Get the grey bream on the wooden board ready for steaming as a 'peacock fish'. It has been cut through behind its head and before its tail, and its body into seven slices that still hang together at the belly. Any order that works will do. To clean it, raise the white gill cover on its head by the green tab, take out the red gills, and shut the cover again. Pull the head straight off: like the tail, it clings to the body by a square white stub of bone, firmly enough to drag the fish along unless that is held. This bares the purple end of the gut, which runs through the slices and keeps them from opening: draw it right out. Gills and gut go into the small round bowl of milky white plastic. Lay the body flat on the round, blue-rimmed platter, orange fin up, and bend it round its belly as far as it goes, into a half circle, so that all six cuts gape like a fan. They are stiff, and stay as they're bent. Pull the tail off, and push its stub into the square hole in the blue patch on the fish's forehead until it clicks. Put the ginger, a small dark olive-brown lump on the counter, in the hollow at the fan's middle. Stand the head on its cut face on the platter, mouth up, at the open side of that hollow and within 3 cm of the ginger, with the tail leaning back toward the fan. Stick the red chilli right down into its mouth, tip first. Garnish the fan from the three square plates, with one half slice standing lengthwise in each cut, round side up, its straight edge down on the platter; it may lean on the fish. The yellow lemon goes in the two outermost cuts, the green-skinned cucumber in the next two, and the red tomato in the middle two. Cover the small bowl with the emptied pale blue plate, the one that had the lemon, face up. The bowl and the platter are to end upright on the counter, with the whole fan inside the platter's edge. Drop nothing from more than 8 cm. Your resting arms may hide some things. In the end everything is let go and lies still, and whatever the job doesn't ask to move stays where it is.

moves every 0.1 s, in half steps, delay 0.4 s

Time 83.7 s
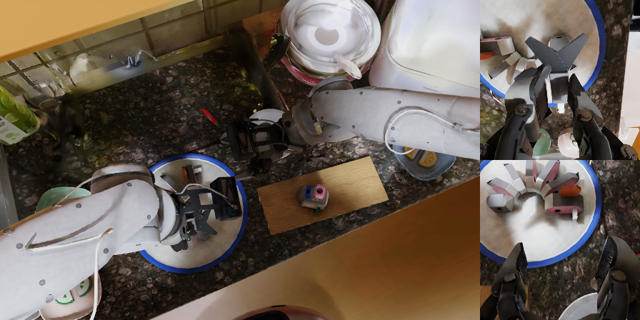C571 R494680311420556480475499597079e593597283 L476672277520597509524505403016e422566222

R559492476498510493500 L498484543508466481490
R558492478499512494500e570500460 L498484543506468477490
R559496479499512494500e571508455 L496484546506466477490
R558494478499512494500 L496484546505466478490
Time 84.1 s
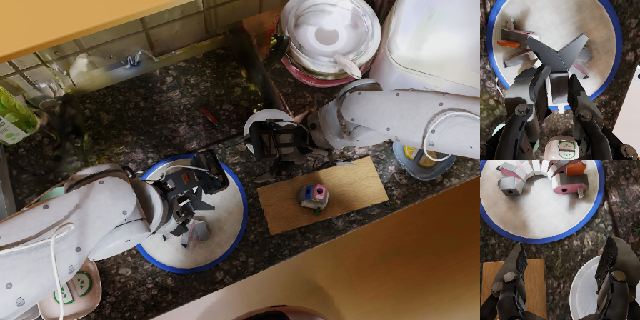C571 R504678309421560485481500598079e603593280 L475669284525595521546508411016e417567219

R558496478499512494500 L496482546505468478490e477534494
R556498476499510494500 L497482547508468478490e477536494
R558500478499510494500 L498484546506466477490
R556500479501512496500 L498484543506466477490
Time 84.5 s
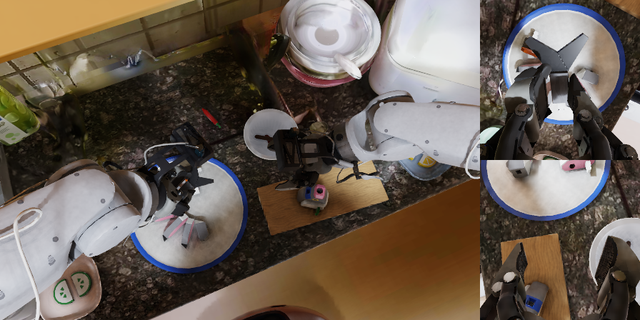C571 R516677305423564490488501599079e616592272 L475665293531589533567504425016e413570217

R551500480501514496500 L497484541505468475490
R545502480499516494500 L496488539503472474490
R540502484500514497500 L495488537503472471490
R534502484500514497500e538552435 L495490535503472471490e482544493
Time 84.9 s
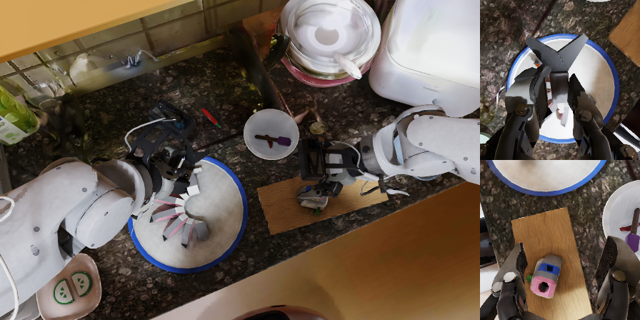C571 R529678301427568497497502600079e629594261 L475660304536581547584494446016e410576216

R530502486500512497500 L493490533503472471490e482544493
R522500487501508498500 L496492530503474471490
R512502492 L496496517501484483490
R508500494500506500500 L496498515500486484490
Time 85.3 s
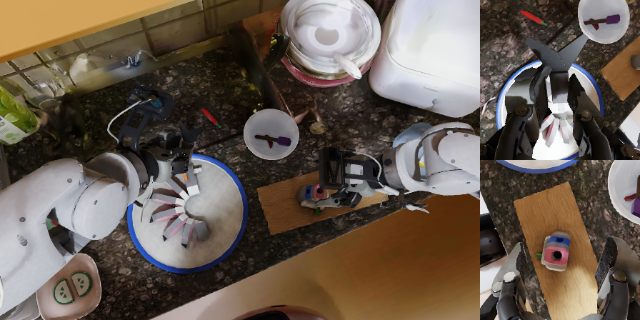C571 R538679298429571503506501600079e638600250 L475657311540573555590481461016e408581215

R514500493500510497500 L496496517501484480490
R508500494501508498500 L493500512502488486490
R505498497501506498500 L495502509501488483490
R509500495500506497500 L495498512501484477490
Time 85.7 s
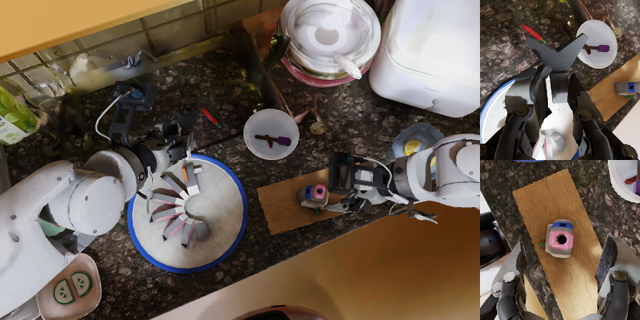C571 R542679296431572508512501599079e642608241 L474655316542565563590466475016e405587214

R508500494501506498500 L497502510500486479490
R508500494501508498500 L497500510500486479490
R509502492500508497500 L497498510501486477490
R508502494500506497500 L495500509501486477490
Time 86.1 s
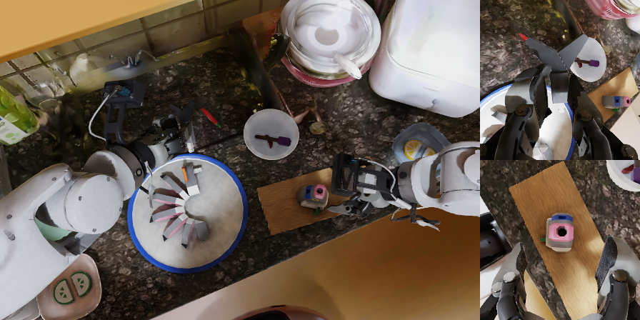C571 R545680295433573513519500598079e644612236 L474653320544557569587453483016e404591214

R504502495 L496504505500490487490e495528493
R501500496 L496506502e497518495
L498504499
R498500496 L497504497
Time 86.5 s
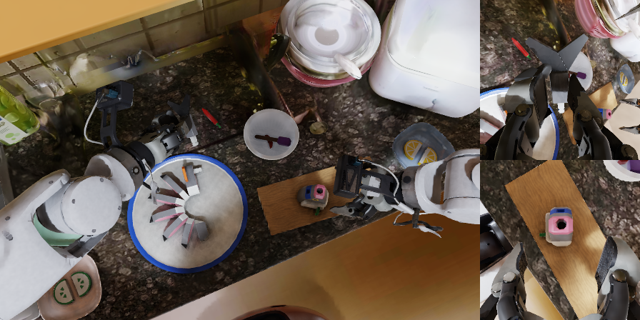C571 R547680295435574517524499597079e644614232 L474652322546549574579440491016e403596213

R498502496 L497504497
R498502496 L496504499
R498502496 L497504500
R498502496 L497504500
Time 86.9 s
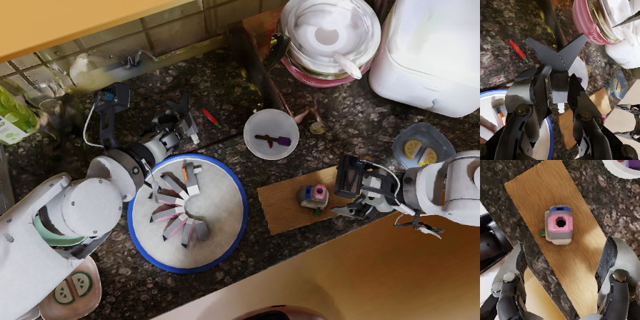C571 R547680295435574518525499597079e645615231 L474652323546547575577437493016e402599212

R499502494 L497504500
R500500497 L498504499
L498504499
L498504499
L498504499
L498504499
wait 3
R492514501500500500473
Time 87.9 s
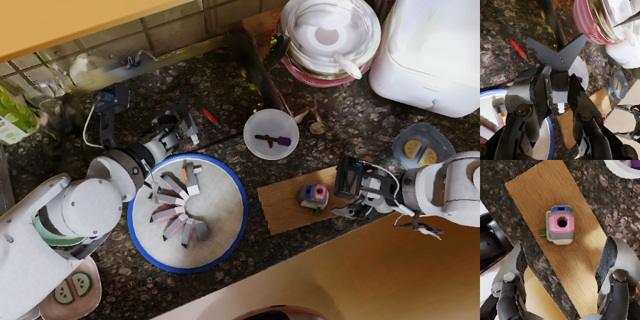C571 R547680294435574517525499597079e645615231 L474652323546548575577437493016e402599212

R483524502500498500473
R489524501500498500481
R490520502
R489520504
R492514501
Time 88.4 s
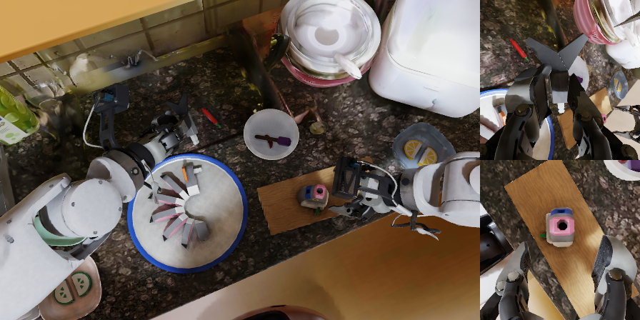C571 R546681295435574517525499597063e644614233 L474652323546548575577437493016e402599212

R494514501
R493512502
R494514501
R494512501
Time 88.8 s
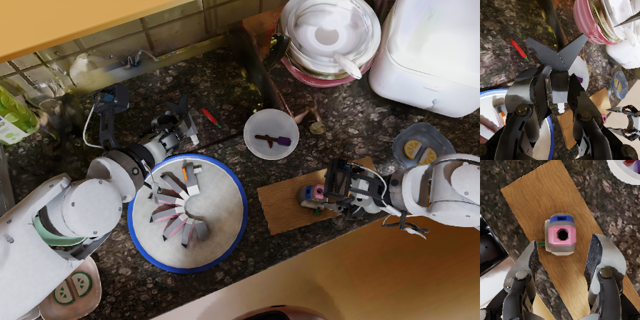C571 R544684295435574517524499597052e643610238 L474652322546548575577437493016e402599212

R494514501
R493514502
R497510500
R500506500
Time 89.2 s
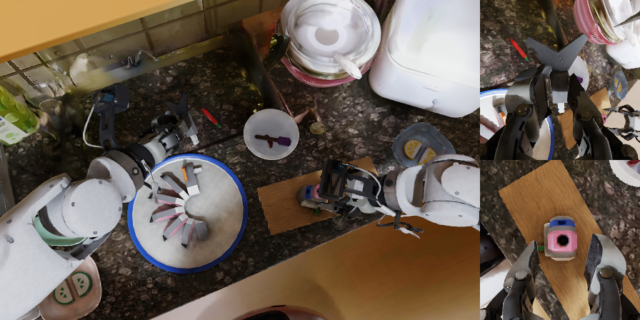C571 R542686295435574517524499597052e642607242 L474652322546548575577437493016e402599212

hold
hold
hold
hold
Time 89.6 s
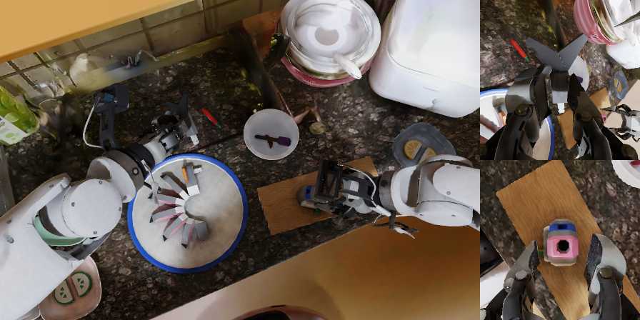C571 R541688296435574517524499597052e640605246 L474652322546548575577437493016e402599212

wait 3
R500500500500500500460
R500498500500500500460
R500498500500500500460
R500498500500500500468
R500494500500500500468
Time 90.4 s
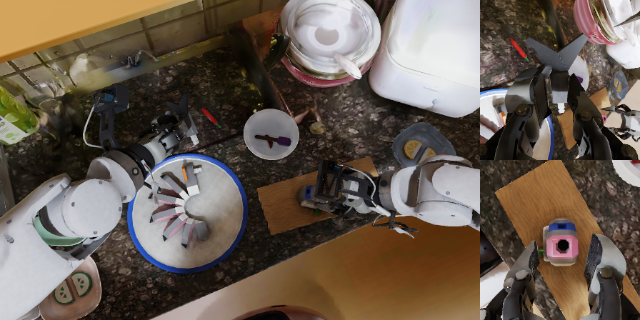C571 R541688296435574517524499597052e640605246 L474652322546548575577437493016e402599212

R500488500500500500468
R496470499
R493454499
R482456503500502503490
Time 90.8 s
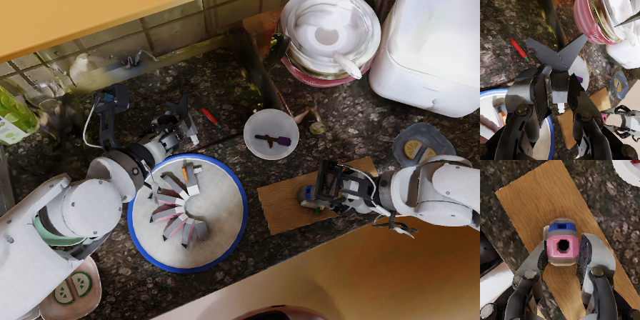C571 R541688296435574517524499597032e640605245 L474652322546548575577437493016e402599212

R474464507498504506490
R456472505495506506490
R442476507492508506490
R435480503489508507490
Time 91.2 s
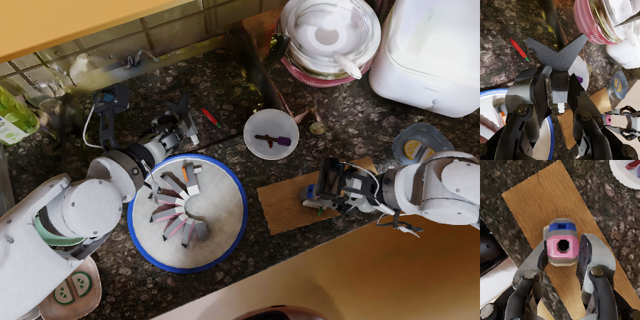C571 R541683295436575517525500597032e641606244 L474652322546548575577437493016e402599212

R435482503489508507490
R434482505491508505490
R432482503489508507490e456482552
R432482503491508508490e459492546
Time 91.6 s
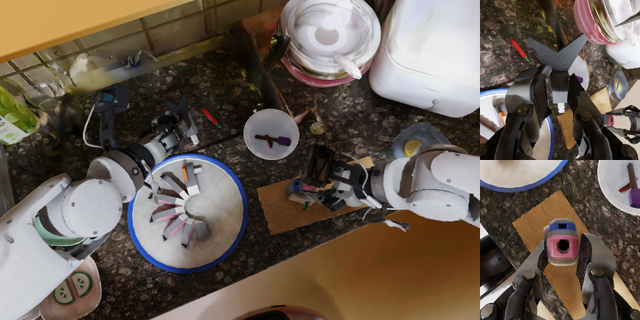C571 R532678297433572517532507595032e637601251 L474652322546548575577437493016e402599212

R434484505491508508490
R432482503489508507490 L500498500
R432480506488510508490
R434480505488510508490
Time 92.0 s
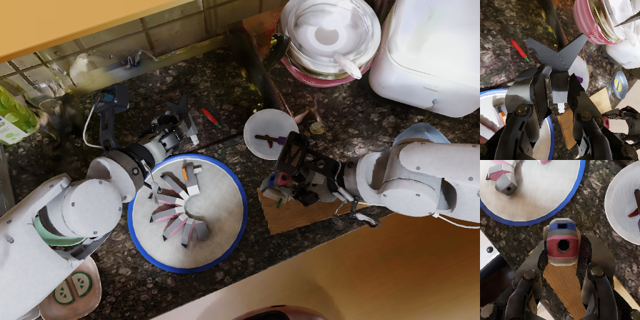C571 R519674298430570517539517591032e629594262 L474652322546548575577437493016e402599212

R436482504488510508490
R439484504487510510490
R446486505487510510490e471518523
R469492503492506506490e485516511
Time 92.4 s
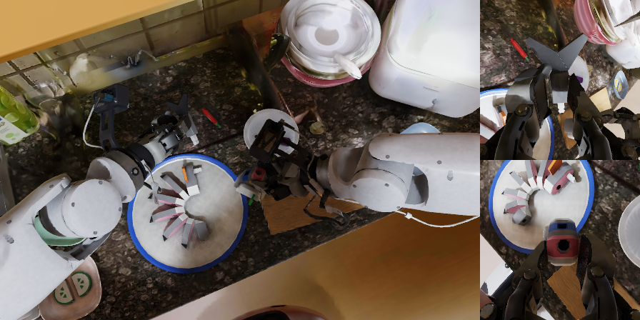C571 R507671299428567516544526586032e621592269 L474652322545548575577437493016e402599212

R474492499493504505490 L502502494
R472492503492506506490 L506506490
R477492502496504505490 L505506491
R483496502493506505490 L505512488
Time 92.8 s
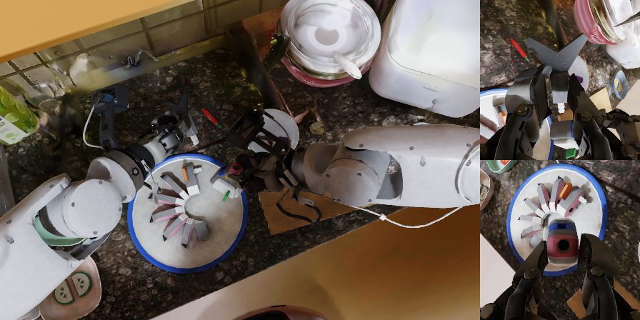C571 R496667301425564516549538579032e613593275 L474652322545548575577437493016e402599212

R482492503491508505490 L504514485
R486494504493504505490 L505512488
R486494501495504506490 L505510491
R486496501492506506490 L505510491
